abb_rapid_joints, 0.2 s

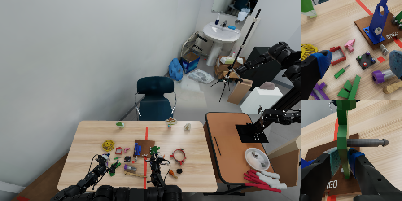R joints -2 6 -29 66 41 -12 28, 341 -92 92, 97 2 -23, -7 -92 -39, 8. L joints 36 -81 12 105 -58 -4 -18, 272 207 195, 76 -47 -44, -53 -85 0, 74. Camera -68 -62 1273, 62 0 -78, -1 -100 -1
T_ROB_R: MoveAbsJ [-2.2,5.8,-28.7,65.6,40.9,-12.0,27.7], vmax, fine, tool0;
T_ROB_R: g_MoveTo 7.9;
T_ROB_L: MoveAbsJ [35.6,-81.2,12.3,105.3,-57.8,-4.2,-18.1], vmax, fine, tool0;
T_ROB_L: g_MoveTo 73.9;

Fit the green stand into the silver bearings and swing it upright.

T_ROB_R: MoveAbsJ [-0.7,5.3,-33.6,66.5,37.0,-22.4,26.3], vmax, fine, tool0;
T_ROB_R: g_MoveTo 0.0;
T_ROB_L: g_MoveTo 74.6;
